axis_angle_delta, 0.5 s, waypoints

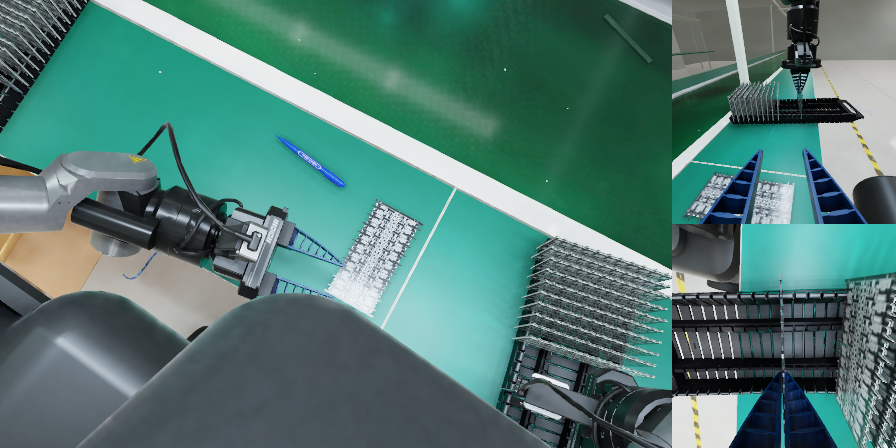R 252 -299 89, 0 0 -100, 97 26 0, 2. L 208 67 140, 27 -96 -8, -96 -27 1, 39. Camera 134 5 880, 18 13 -98, 57 -82 0

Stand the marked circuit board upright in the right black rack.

right position: 0.0 0.0 -0.5; rotation: 0.80 -0.26 -0.55 0.1; gripper: 0.0
left position: 0.0 0.0 0.0; rotation: 0.68 -0.31 -0.66 0.5; gripper: 4.0
